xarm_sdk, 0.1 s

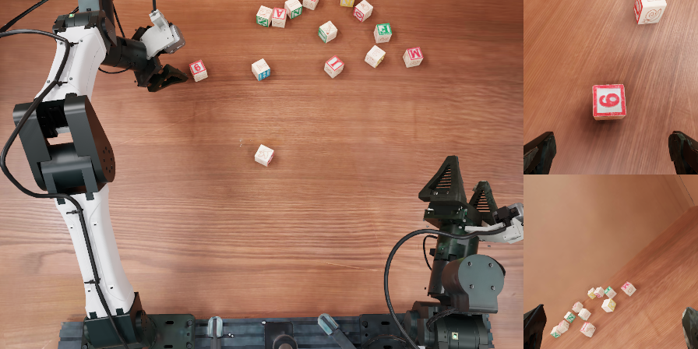R 238 -301 209, 96 -29 0, -22 -75 -63, 91. L 535 204 69, 24 -66 -71, -93 -37 3, 71. Camera 29 16 876, 31 1 -95, 0 -100 -1
right.set_servo_cartesian([238.1, -301.1, 209.3, -89.6, -51.1, -107.3])
right.set_gripper_position(850)
left.set_servo_cartesian([535.1, 204.2, 69.4, 177.9, -44.3, -66.8])
left.set_gripper_position(666)

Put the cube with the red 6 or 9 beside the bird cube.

right.set_servo_cartesian([238.1, -301.1, 209.3, -89.5, -51.1, -107.3])
left.set_servo_cartesian([535.0, 204.0, 71.5, 178.0, -44.3, -66.9])
left.set_gripper_position(671)
